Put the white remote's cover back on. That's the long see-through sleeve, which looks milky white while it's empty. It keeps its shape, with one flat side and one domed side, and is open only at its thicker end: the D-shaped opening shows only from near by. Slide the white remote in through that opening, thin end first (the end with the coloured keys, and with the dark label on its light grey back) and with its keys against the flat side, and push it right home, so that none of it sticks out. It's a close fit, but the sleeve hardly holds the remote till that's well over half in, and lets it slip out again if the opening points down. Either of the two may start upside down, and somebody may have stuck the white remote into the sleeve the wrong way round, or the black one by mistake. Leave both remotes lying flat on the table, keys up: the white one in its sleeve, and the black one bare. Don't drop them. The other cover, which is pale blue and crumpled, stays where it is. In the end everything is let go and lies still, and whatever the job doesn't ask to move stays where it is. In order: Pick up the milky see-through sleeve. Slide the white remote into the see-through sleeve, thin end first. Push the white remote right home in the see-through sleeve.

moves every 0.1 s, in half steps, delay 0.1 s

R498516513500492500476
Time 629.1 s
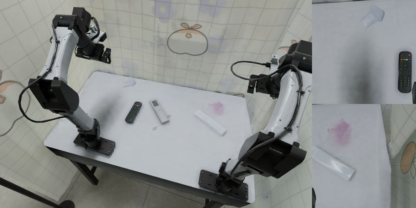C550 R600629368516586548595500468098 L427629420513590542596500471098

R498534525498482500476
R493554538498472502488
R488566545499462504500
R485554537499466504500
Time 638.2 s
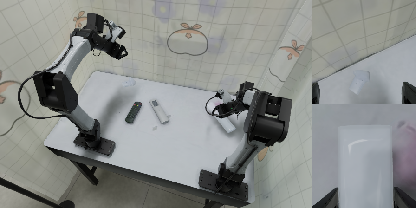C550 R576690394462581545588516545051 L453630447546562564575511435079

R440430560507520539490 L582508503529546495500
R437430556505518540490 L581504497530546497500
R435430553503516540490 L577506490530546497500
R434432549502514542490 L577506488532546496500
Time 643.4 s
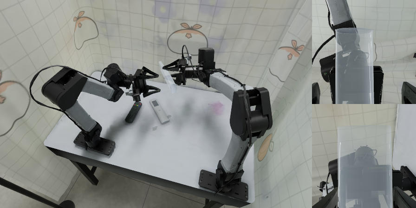C550 R504631405404519519517598490051 L504629392597487477510599489078

L549462501508492490500
L544462508508490490500
L537468513507490493500
L531468515507490493500
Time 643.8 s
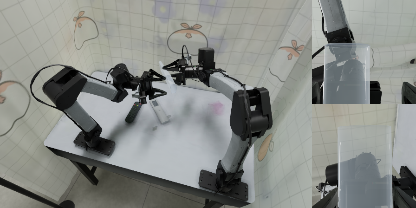C550 R504631405404519519518598490051 L512628389596488476510599488078

L527470513507492493500
L525470512507494493500
L525472512507494493500
L524472510505494493500
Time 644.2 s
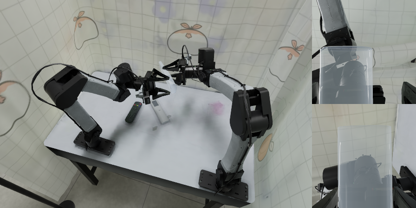C550 R504631405404519519518598490051 L514627388597488477510599489078

L522474510505494493500
L516474511505494493500
L513476514505494493500
L509474515505496495500
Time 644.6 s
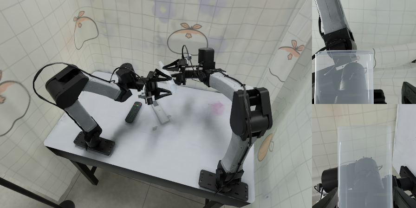C550 R504631405404519519518598490051 L516627388597488477510599490078

L508476513503496495500
L506474513505496493500
L506474511505496493500
L506480509503496495500
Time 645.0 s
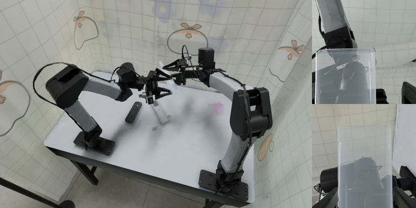C550 R504631405404519519518598490051 L517626389597487478511599491078

L503486506
L501494504
hold
hold
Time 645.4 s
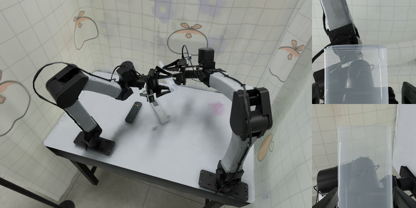C550 R504631405404519519518598490051 L517624389597486479513599492078

hold
L500498500500500500460
L500498500500500500460
L500498500500500500460
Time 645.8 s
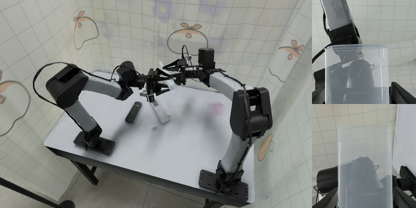C550 R504631405404519519518598490051 L517624389597486479513599492051

L500500500500500500460
L500500500500500500460
L500500500500500500460
hold
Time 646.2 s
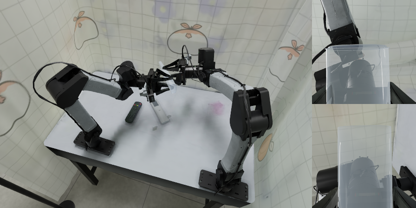C550 R504631405404519519518598490051 L517624389597486479513599492051

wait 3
R500500500500500500524
R500500500500500500524
R500500500500500500520
hold
